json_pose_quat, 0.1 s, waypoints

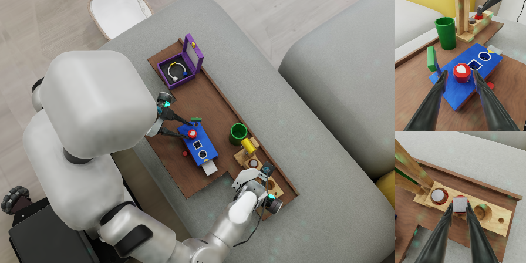R 360 -209 117, 65 30 -70, 42 -91 0, 17. L 248 19 117, 63 -69 -34, -74 -67 0, 37. Camera 101 -280 1145, 16 26 -95, 85 -53 0
{"right": {"position": [0.360, -0.209, 0.117], "rotation": [0.082, -0.901, -0.198, -0.378], "gripper": 0.017}, "left": {"position": [0.248, 0.019, 0.117], "rotation": [0.232, 0.748, -0.331, 0.526], "gripper": 0.037}}

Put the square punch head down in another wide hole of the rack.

{"right": {"position": [0.363, -0.206, 0.103], "rotation": [0.059, -0.922, -0.188, -0.332], "gripper": 0.000}, "left": {"position": [0.255, 0.010, 0.102], "rotation": [0.234, 0.747, -0.332, 0.526], "gripper": 0.038}}
